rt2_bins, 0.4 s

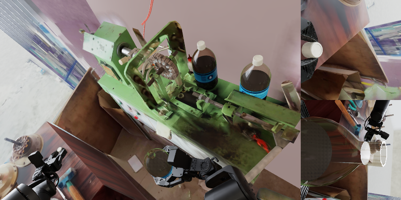R 289 172 180, -20 87 -44, 97 22 -1, 86. L 124 797 11, 58 62 -53, 73 -68 0, 29. Camera 210 -136 961, 34 49 -80, 49 -82 -30

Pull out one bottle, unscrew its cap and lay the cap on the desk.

0 128 128 128 128 128 128 133 128 128 128 128 128 128 255
